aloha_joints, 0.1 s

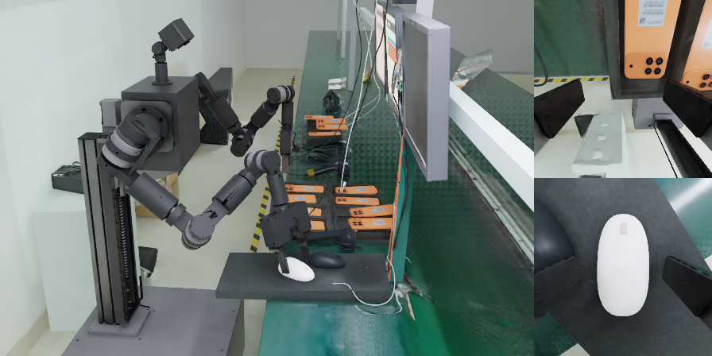R joints 142 -83 43 87 26 -114 -99, 459 -334 64, 26 -15 -95, -58 -82 -2, 86. L joints -120 -77 111 -115 -33 135 -38, 373 413 99, -1 -2 -100, 1 -100 2, 86. Camera 534 -1775 846, -10 93 -34, 99 11 0
[-2.100, -1.341, 1.943, -1.999, -0.579, 2.362, -0.660, 1.00, 2.487, -1.456, 0.753, 1.511, 0.447, -1.997, -1.733, 1.00]

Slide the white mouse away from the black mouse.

[-2.100, -1.341, 1.943, -1.999, -0.579, 2.362, -0.660, 1.00, 2.477, -1.455, 0.747, 1.504, 0.443, -1.984, -1.735, 1.00]
